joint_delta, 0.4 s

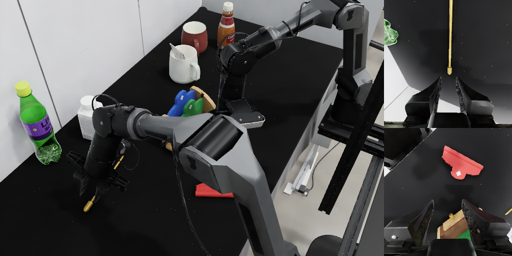R joints 48 110 -83 9 61 -94, 236 20 72, -6 21 -98, 66 74 12, 60. L joints -11 113 -85 24 56 59, 440 304 57, 23 29 -93, -96 -11 -28, 30. Camera -2 635 787, 33 -61 -72, -88 -48 0

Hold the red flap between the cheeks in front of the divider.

R464520513673476517501 L501506492506510500499
